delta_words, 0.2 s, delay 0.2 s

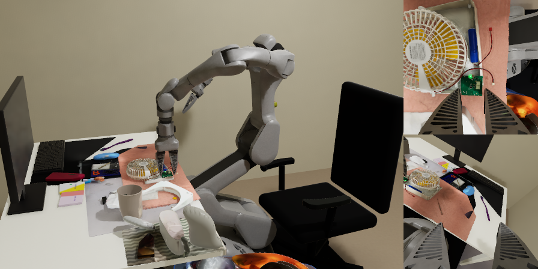R -134 593 2092, -72 63 -28, -60 -36 72, 118. L -154 775 1629, 0 100 0, 97 0 26, 51. Camera 820, 0 34 94, 100 0 0

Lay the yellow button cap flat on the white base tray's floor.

L right 3 up 23 near 14 cw 3 close 1
